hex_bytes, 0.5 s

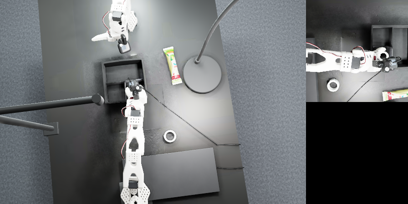R -143 1181 391, -4 91 -41, 98 10 14, 111. L -72 1200 230, 1 68 73, 98 -16 13, 39. Camera 1241, 0 99 14, 100 0 0

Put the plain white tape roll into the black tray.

8008008008008008000007FE8018057F181E807828
